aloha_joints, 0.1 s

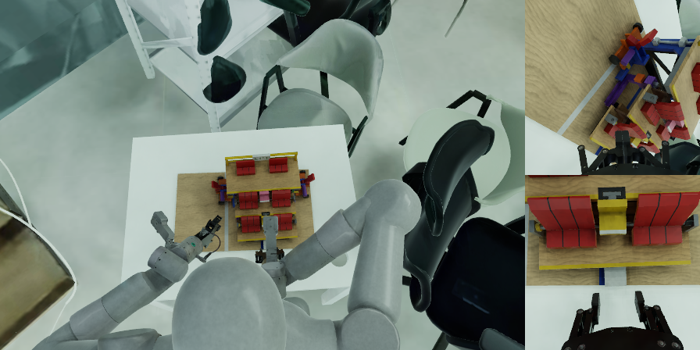R joints 84 20 -133 -127 130 -37 -72, 283 -70 57, 49 0 -87, 1 -100 0, 42. L joints -10 50 46 -131 -128 -22 53, 355 87 127, 55 -39 -74, 59 -44 68, 0. Camera 18 -35 1278, 40 -2 -92, -7 -100 -1
[-0.177, 0.881, 0.795, -2.290, -2.242, -0.377, 0.934, 0.00, 1.472, 0.349, -2.314, -2.209, 2.262, -0.653, -1.259, 0.60]

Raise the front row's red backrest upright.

[-0.177, 0.881, 0.795, -2.290, -2.242, -0.377, 0.934, 0.00, 1.493, 0.353, -2.302, -2.227, 2.266, -0.660, -1.274, 0.61]
